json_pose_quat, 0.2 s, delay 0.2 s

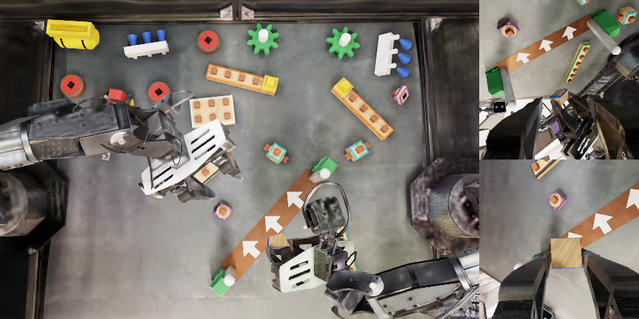R -76 -75 150, 20 52 -83, 21 -85 -49, 31. L 32 21 220, -24 -54 -81, 52 -77 37, 51. Camera -6 -8 861, 12 1 -99, 0 -100 -1
{"right": {"position": [-0.076, -0.075, 0.150], "rotation": [0.265, -0.953, -0.074, -0.128], "gripper": 0.031}, "left": {"position": [0.032, 0.021, 0.220], "rotation": [0.245, 0.922, 0.230, -0.190], "gripper": 0.051}}

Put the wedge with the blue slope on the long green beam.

{"right": {"position": [-0.072, -0.072, 0.201], "rotation": [0.334, -0.897, -0.197, -0.211], "gripper": 0.000}, "left": {"position": [-0.009, 0.007, 0.260], "rotation": [0.350, 0.903, 0.118, -0.220], "gripper": 0.052}}
